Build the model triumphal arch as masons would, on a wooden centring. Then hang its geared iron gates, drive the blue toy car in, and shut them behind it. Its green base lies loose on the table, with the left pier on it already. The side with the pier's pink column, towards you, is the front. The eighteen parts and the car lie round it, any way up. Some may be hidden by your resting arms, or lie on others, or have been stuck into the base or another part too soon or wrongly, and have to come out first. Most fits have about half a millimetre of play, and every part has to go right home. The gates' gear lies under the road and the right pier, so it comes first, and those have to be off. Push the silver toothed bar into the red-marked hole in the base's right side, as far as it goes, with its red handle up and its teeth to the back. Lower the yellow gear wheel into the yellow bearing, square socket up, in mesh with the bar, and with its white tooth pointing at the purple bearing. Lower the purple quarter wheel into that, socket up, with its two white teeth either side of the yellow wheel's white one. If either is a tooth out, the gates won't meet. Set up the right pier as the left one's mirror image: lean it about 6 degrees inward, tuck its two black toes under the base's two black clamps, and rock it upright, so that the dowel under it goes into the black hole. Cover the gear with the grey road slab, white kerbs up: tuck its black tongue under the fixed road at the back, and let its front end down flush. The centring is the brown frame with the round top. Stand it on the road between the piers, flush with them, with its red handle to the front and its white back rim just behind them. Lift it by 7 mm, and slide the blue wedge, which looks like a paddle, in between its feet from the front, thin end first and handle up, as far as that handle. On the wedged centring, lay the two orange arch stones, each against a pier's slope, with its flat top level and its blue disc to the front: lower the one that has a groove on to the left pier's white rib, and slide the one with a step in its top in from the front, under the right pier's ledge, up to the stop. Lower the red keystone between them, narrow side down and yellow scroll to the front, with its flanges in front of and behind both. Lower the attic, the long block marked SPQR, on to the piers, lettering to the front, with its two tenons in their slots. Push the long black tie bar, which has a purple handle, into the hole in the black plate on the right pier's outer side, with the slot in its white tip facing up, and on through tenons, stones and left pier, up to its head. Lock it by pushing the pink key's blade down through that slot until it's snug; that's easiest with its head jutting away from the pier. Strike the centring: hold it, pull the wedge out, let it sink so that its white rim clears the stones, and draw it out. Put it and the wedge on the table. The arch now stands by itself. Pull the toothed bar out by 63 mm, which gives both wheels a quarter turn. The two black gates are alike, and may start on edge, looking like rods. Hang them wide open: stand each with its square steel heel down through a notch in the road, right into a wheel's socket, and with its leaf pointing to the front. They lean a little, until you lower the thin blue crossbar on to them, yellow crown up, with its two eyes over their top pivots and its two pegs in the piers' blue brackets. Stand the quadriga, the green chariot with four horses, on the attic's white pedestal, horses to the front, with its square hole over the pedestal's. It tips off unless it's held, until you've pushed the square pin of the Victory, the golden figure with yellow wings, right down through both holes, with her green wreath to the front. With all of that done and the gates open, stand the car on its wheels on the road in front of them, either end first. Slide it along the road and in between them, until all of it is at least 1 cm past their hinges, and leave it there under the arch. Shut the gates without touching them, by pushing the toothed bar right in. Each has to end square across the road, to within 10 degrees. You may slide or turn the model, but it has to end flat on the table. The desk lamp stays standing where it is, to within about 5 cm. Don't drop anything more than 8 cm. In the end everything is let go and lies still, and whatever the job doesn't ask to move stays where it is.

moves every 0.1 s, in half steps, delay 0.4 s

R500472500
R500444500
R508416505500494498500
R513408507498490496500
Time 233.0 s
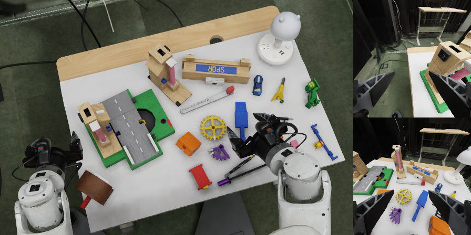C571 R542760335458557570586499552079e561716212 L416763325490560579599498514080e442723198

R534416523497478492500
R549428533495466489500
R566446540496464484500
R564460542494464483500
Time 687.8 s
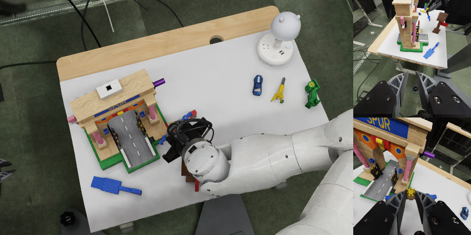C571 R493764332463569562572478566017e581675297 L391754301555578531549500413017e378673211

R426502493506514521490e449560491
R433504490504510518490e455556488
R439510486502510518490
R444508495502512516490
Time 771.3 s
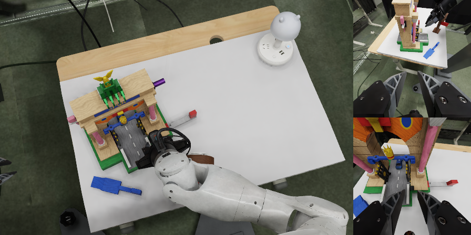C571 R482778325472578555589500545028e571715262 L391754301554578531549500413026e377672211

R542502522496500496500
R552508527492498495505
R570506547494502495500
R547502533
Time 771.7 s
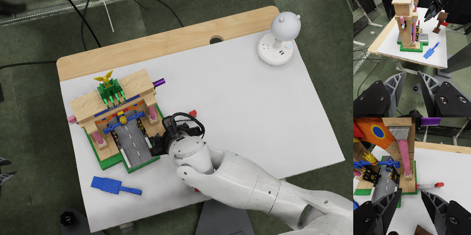C571 R491775332473581552589501545045e577712264 L391754301554578531549500413026e377672211

R544510528498502496500
R542516528496500496500
R551516533497500494500
R540512528496500496500
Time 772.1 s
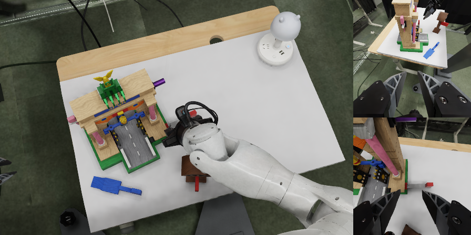C571 R500776338474583549589501545049e581708266 L391754301554578531549500413026e377672211

R526508519
R515510515
R509516513
R509516513
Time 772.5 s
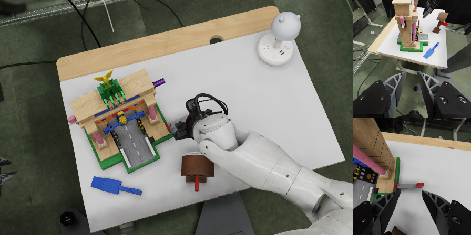C571 R507779342476585546589501545049e583706268 L391754301554578531549500413026e377672211

R503512510
R503510510
R501510508498500500500e499494514
R501510508e499494514
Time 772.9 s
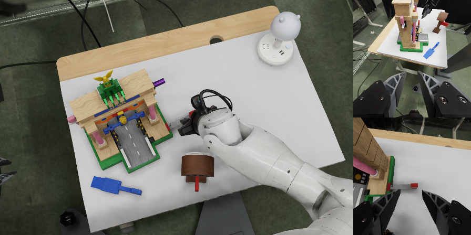C571 R510782345477586545589500545049e583705269 L391754301554578531549500413026e377672211

R505506513
R507506511
R504504504
hold
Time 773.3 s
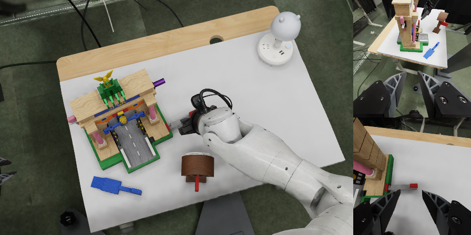C571 R510785347477587544589501545049e582705270 L391754301554578531549500413026e377672211

hold
hold
hold
R495514508500500500485
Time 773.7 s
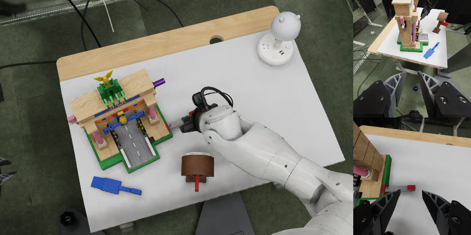C571 R511785348477586545589501545049e582705272 L391754301554578531549500413026e377672211

R493528515500500500485
R493520511500500500491
R493514511
R495516512
R495518510
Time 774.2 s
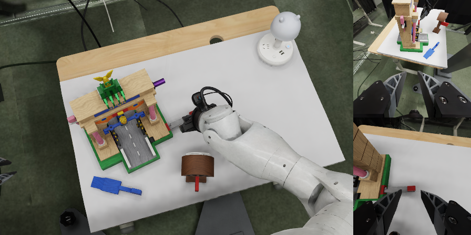C571 R511788349477587545589501545036e580705272 L391754301554578531549500413026e377672211

R495514508
R495512508
R495510506
R495508506
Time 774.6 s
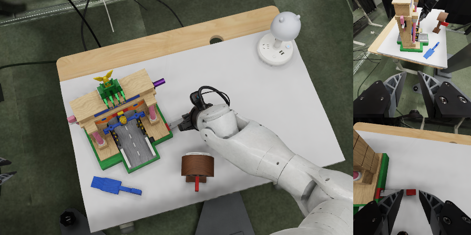C571 R510792351477587545589500545035e577706274 L391754301554578531549500413026e377672211

R495510506
R497510506
R498506504
R498502502500500500465
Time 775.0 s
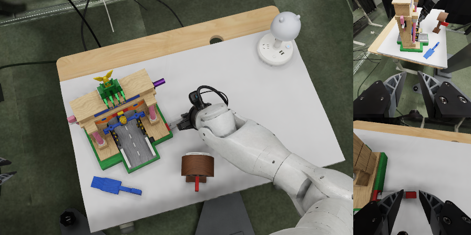C571 R509794353477586545589501545035e576707274 L391754301554578531549500413026e377672211

R500500500500500500465
R500500500500500500479
R500500500500500500479
R500500500500500500479
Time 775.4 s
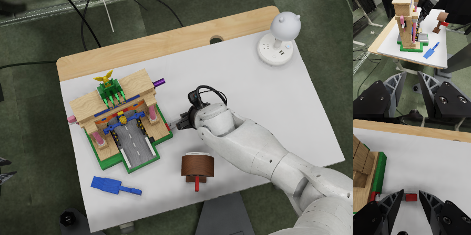C571 R509795353477586545589501545028e574708275 L391754301554578531549500413026e377672211

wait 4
R494500497
R487500493
R483500490
R479500490
R479502488
R475502488
R471500485
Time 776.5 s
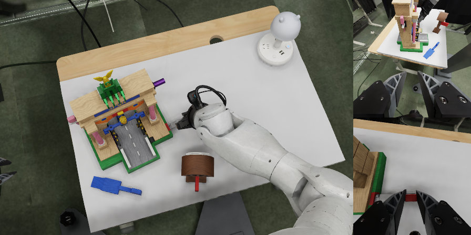C571 R509795354478587545590499544022e574708275 L391754301554578531549500413026e377672211

R469500483
R469500483497496506490
R469500483497496506490
R469502483497496506490
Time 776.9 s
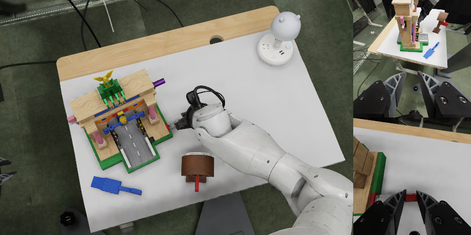C571 R508795354480587546590498544022e573708275 L391754301554578531549500413026e377672211

R471502483497496506490
R471500483497496506490
R479500488
R494502495
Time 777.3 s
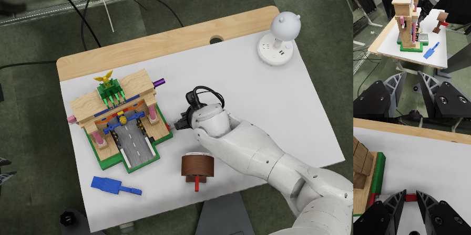C571 R508795354480586546590497543022e573709275 L391754301554578531549500413026e377672211

R498502498
hold
hold
hold
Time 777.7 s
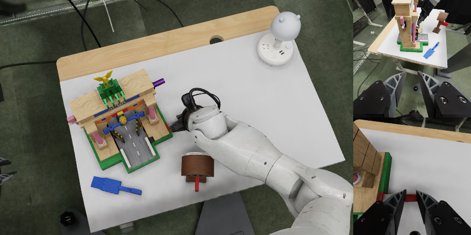C571 R504795352477586545589500545022e572709275 L391754301554578531549500413026e377672211

R489500493
R479500488
R471500483
R466500481
R471500483
R477500488
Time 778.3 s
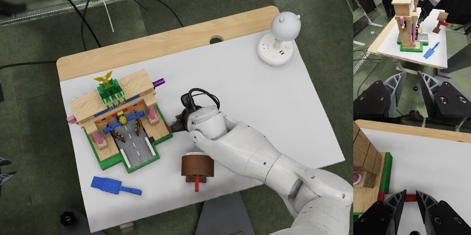C571 R504795351478586545589500545022e572709275 L391754301554578531549500413026e377672211

R481500490
R485500493
R487500491
R483500490
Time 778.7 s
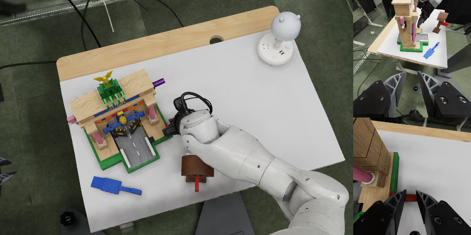C571 R498795348477586545589500545022e569711274 L391754301554578531549500413026e377672211

R479500488
R487500493
R492500495
R496500498
